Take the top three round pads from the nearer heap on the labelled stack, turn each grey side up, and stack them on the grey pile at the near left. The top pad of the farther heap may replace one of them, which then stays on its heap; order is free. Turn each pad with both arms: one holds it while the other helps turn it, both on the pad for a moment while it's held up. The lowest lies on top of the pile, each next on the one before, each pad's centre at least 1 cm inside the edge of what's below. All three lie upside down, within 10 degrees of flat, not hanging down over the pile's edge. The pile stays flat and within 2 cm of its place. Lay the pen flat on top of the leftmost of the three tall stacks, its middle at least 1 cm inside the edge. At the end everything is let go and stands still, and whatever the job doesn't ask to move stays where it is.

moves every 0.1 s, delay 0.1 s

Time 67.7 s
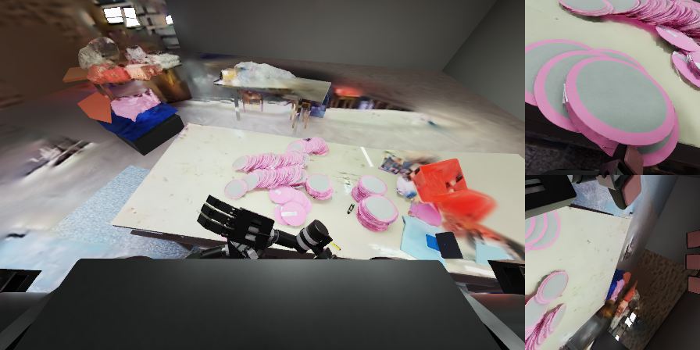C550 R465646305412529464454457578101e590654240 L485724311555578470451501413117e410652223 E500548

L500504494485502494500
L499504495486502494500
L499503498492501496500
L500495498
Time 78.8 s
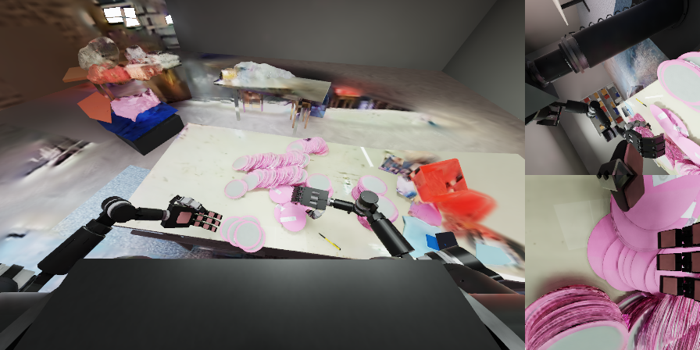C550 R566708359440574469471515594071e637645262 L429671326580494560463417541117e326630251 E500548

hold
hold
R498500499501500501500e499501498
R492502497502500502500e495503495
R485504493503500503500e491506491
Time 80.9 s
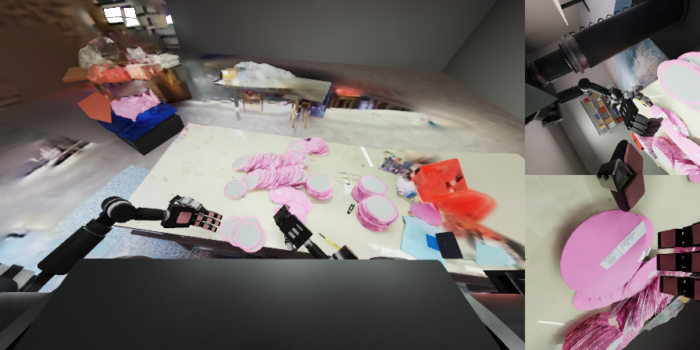C550 R534715332426563523509476597071e600652220 L429671326580494560463417541117e326630251 E500548

R500501497e498499497
hold
hold
hold
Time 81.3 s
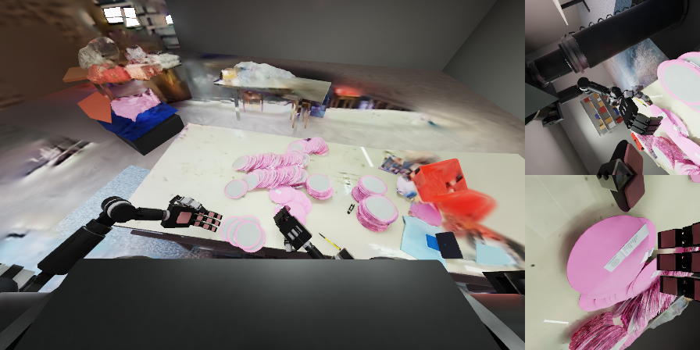C550 R534716331426563524511476597071e599652218 L429671326580494560463417541117e326630251 E500548

hold
R501506502500500500530
R503511504500500500530
R503512505500500500508
R503512506
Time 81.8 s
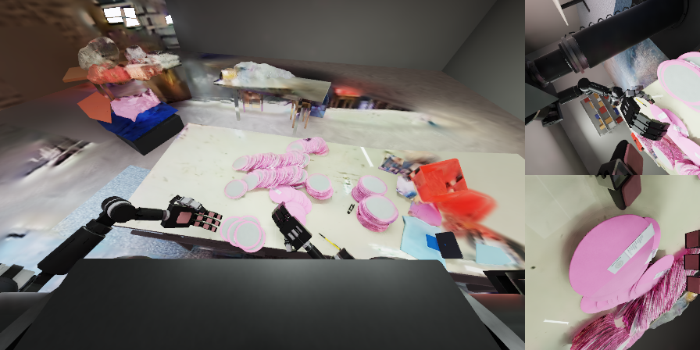C550 R535719332427563524511476597101e599652222 L429671326580494560463417541117e326630251 E500548

R503512506
R502507504
R501505502
R500506500
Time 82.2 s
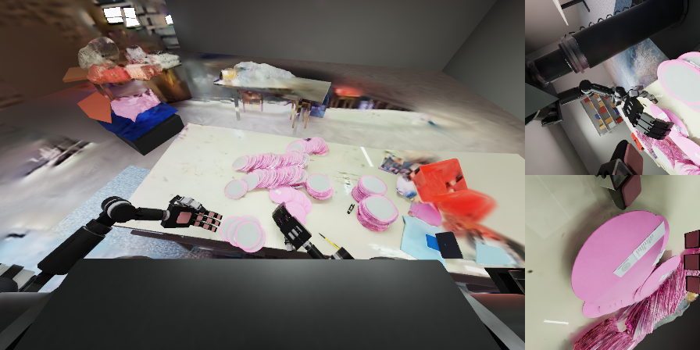C550 R536723334427563524511476597101e599653227 L429671326580494560463417541117e326630251 E500548

R502504506
R505501511
R506500513
R506500513
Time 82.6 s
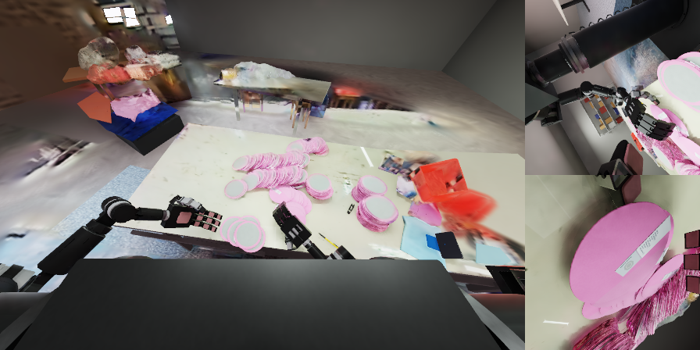C550 R538724337426563524511476597101e599653230 L429671326580494560463417541117e326630251 E500548

R506499513
R504499510
R501495504498500501500
R500491501495500503500
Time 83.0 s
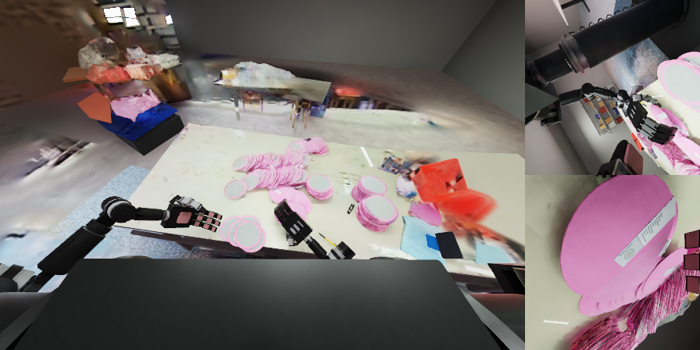C550 R539723341426563523512478597101e600653232 L429671326580494560463417541117e326630251 E500548

R501489500497500499500
R501488501501500495500
R500487500505500491500
R500487501509501487500
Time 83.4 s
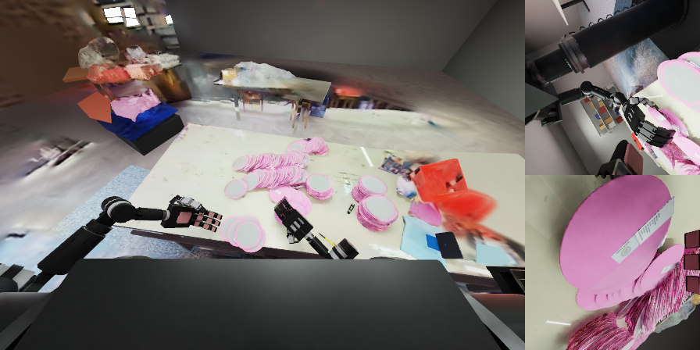C550 R540719342429567523511478597101e601653227 L429671326580494560463417541117e326630251 E500548

R499491500506500492500
R499493500505500492500
R501489502509500486500
R499488501509499486500
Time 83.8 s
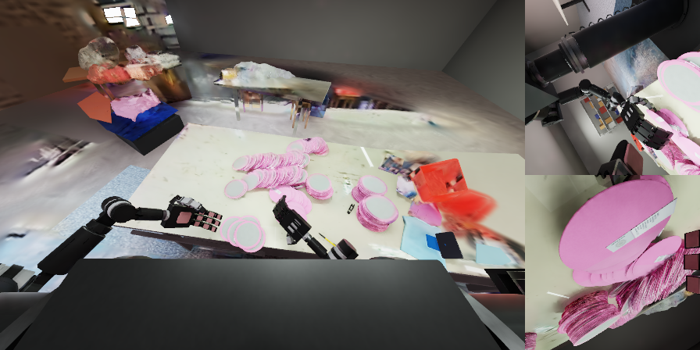C550 R540714343444576533505464593101e600653222 L429671326580494560463417541117e326630251 E500548

R499489501509499486500
R499490501510499486500
R499490502510498486500
R499495501504499493500
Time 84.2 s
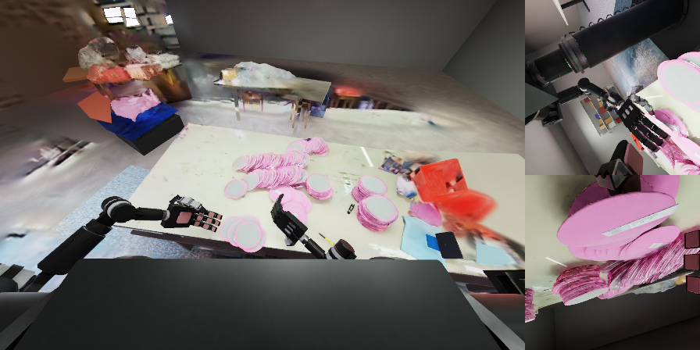C550 R540709343459581543495451587101e599652220 L429671326580494560463417541117e326630251 E500548

hold
hold
hold
R499500500500500500460 L500500500500500500460
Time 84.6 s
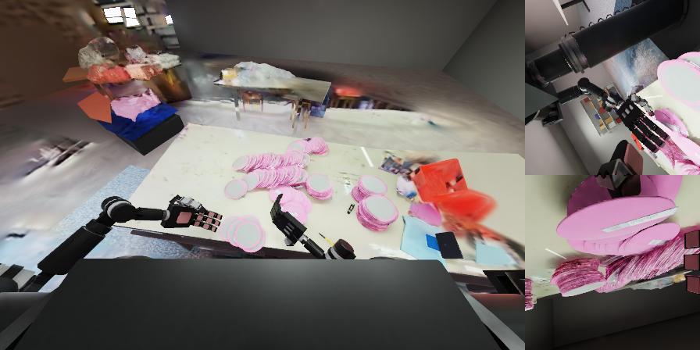C550 R540709343462581544493450586101e599652220 L429671326580494560463417541117e326630251 E500548

R499500500500500500460 L500500500500500500460
R500500500500500500460 L500500500500500500488
R500500500500500500460 L500500500500500500483
R500500500500500500492
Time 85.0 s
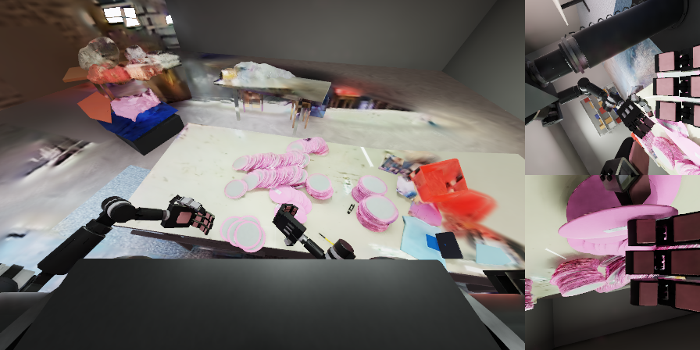C550 R540709343462581544493450586018e598652219 L429671326580494560463417541060e326630251 E500548

R500500500500500500485
R500501500500500500506
hold
hold
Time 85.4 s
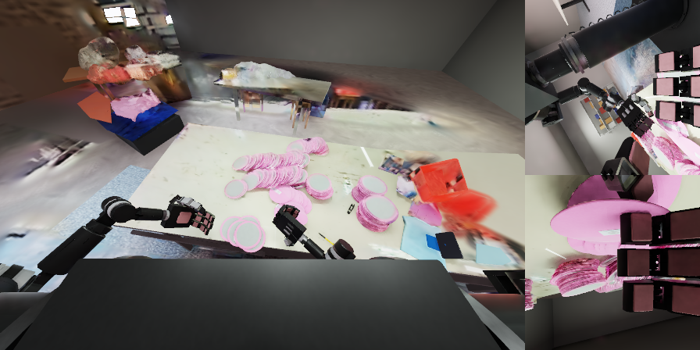C550 R540709343462581544493450586003e599652219 L429671326580494560463417541060e326630251 E500548

hold
R500494500 L500496500
R500488500 L500492500
R500487499 L500491500
R500491499 L500493500
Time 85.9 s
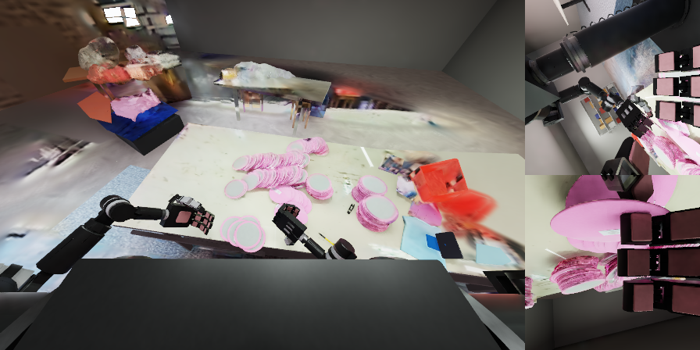C550 R540704343462581544493450586003e599652218 L429668326580494560463417541060e325630252 E500548

R500497500 L500497501
hold
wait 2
R492497501500498502500e498500502
R470486501500493508500e495501510
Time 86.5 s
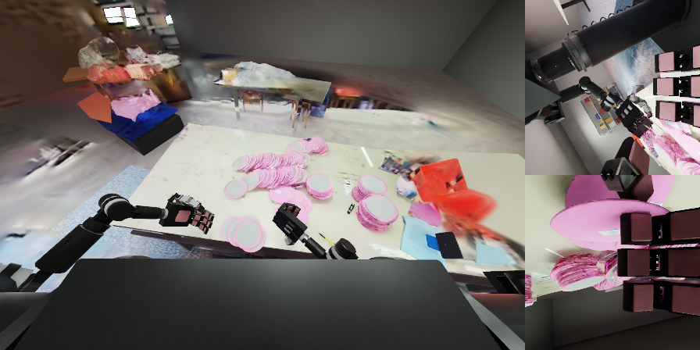C550 R539703343461581544493450586003e600652218 L429667326580494560463417541060e325630252 E500548

R443471500500487514500e491502518
R422459496499481517500e487501526
R409449487497476519500e484500532
R407443475497472518500e482499535
